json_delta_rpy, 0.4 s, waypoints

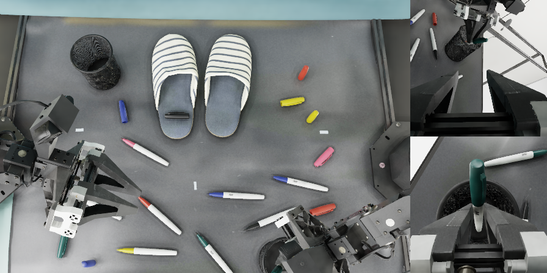R -196 -156 97, -32 50 -81, 85 53 -1, 10. L -99 92 244, -22 -92 -33, -77 -5 64, 31. Camera -159 -21 784, 28 1 -96, 2 -100 -1

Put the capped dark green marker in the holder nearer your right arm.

{"right": {"position": {"x": 1.3, "y": -0.6, "z": -4.6}, "rotation": {"roll": -0.5, "pitch": -0.3, "yaw": 0.2}, "grip": 0.00}, "left": {"position": {"x": 0.4, "y": 0.4, "z": -3.9}, "rotation": {"roll": 0.6, "pitch": -0.5, "yaw": -0.1}, "grip": 0.49}}
